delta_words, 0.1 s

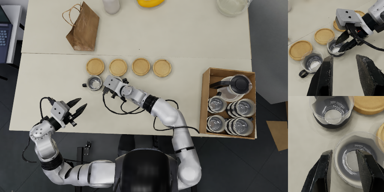R -161 830 193, -63 70 33, 45 -1 89, 26. L -247 683 97, 60 43 67, 75 -1 -66, 26. Camera 896, -1 98 18, 100 1 0

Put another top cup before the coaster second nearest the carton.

R right 28 up 23 near 6 cw 2 open 2 L right 0 open 1
